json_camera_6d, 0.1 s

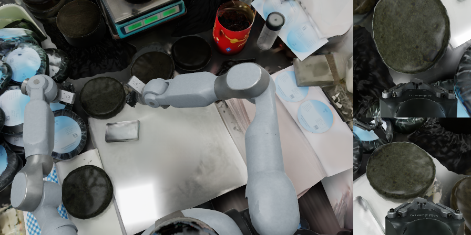R -214 -88 1316, -49 -2 87, 52 -81 27, 0. L -435 -102 1321, 8 -4 100, -29 95 6, 0. Camera 1277, 0 -32 -95
{"right": {"position": [-0.214, -0.088, 1.316], "rotation": [-0.701, -0.583, -0.412, 0.516, -0.812, 0.272], "gripper": 0.000}, "left": {"position": [-0.435, -0.102, 1.321], "rotation": [0.953, 0.298, -0.063, -0.294, 0.954, 0.062], "gripper": 0.000}}

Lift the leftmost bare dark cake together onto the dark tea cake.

{"right": {"position": [-0.215, -0.085, 1.323], "rotation": [-0.702, -0.582, -0.410, 0.514, -0.813, 0.274], "gripper": 0.000}, "left": {"position": [-0.433, -0.098, 1.329], "rotation": [0.952, 0.299, -0.065, -0.295, 0.954, 0.059], "gripper": 0.000}}
